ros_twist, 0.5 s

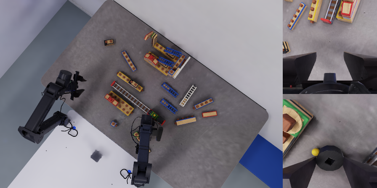R 289 -173 16, 7 -16 -98, 91 41 0, 50. L 265 304 183, 44 -23 -87, -87 -32 -36, 54. Camera 296 -116 1526, 10 9 -99, 61 -79 -1

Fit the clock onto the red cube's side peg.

right_twist: {linear: {x: 0.007, y: 0.050, z: 0.083}, angular: {x: 0.39, y: -0.06, z: -0.34}}
right_gripper: {position: 0.007}
left_twist: {linear: {x: 0.000, y: -0.133, z: 0.031}, angular: {x: 0.07, y: -0.54, z: -0.28}}
left_gripper: {position: 0.067}
